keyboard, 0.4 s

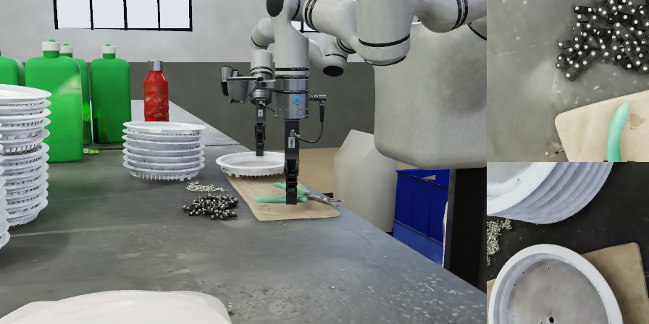R 40 212 1293, -3 89 -46, 6 46 89, 10. L 84 224 905, 1 100 1, 12 -1 99, 16. Camera 253, 0 18 98, 100 0 0

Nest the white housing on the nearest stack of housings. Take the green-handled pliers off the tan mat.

R> d3 r85 s2 k12 e4 j2 x10 L> d10 r32 s39 x16
